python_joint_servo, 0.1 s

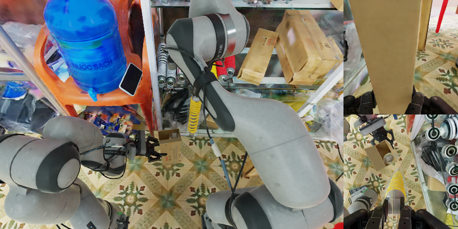R joints 6 -24 12 -98 5 72 -53, 345 -137 599, -4 -1 -100, 94 -33 -3, 23. L joints -45 -7 27 -166 -105 124 159, 306 0 174, 12 -90 -41, -99 -13 -1, 53. Camera -119 -43 1143, 56 0 -83, -1 -100 -1
right.servo_j([0.104, -0.413, 0.212, -1.703, 0.090, 1.255, -0.921])
right.gripper.move(0.023)
left.servo_j([-0.779, -0.115, 0.469, -2.894, -1.827, 2.172, 2.779])
left.gripper.move(0.053)

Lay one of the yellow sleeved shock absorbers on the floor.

right.servo_j([0.128, -0.493, 0.190, -1.863, 0.087, 1.372, -1.041])
right.gripper.move(0.000)
left.servo_j([-0.784, -0.080, 0.468, -2.878, -1.820, 2.157, 2.777])
left.gripper.move(0.012)
